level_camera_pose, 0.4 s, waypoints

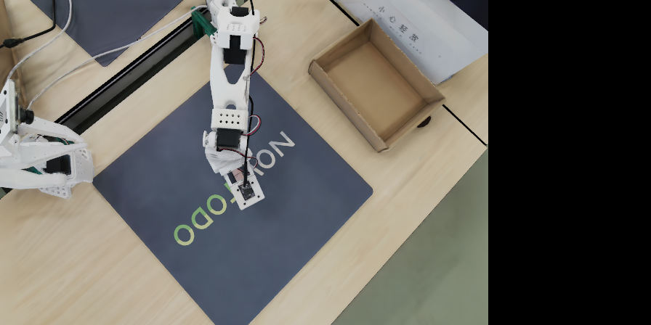R 8 591 112, 2 100 -4, -88 0 -47, 42. Camera 616, 5 98 19, 100 -5 0
R502648278502600496412500453042

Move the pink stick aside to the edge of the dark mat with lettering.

R502652278502600498412501453042
